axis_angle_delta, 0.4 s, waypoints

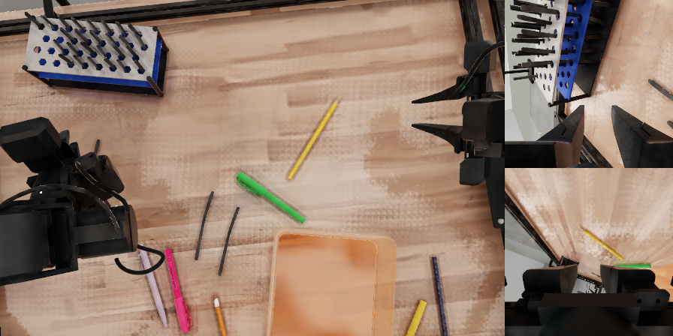R 124 -268 117, 24 75 -61, -94 3 -34, 30. L 142 250 104, 80 6 -60, -59 -11 -80, 21. Camera 5 -8 699, 11 -1 -99, -11 -99 0

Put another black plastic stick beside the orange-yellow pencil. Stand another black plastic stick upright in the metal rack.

right position: 0.0 0.0 0.0; rotation: 0.14 -0.99 -0.01 0.1; gripper: 3.0
left position: -4.3 0.5 -3.1; rotation: -0.85 0.00 0.52 34.6; gripper: 2.2
